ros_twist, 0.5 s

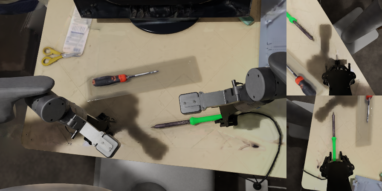R 272 -234 51, -7 34 -94, 98 21 0, 34. L 211 73 10, -19 -29 -94, -85 53 1, 3. Camera 147 -195 844, 21 20 -96, 4 -98 -19

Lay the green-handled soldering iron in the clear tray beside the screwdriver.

right_twist: {linear: {x: 0.000, y: 0.000, z: 0.000}, angular: {x: 0.00, y: 0.00, z: 0.00}}
right_gripper: {position: 0.034}
left_twist: {linear: {x: 0.033, y: -0.029, z: 0.050}, angular: {x: 0.00, y: 0.00, z: 0.00}}
left_gripper: {position: 0.000}
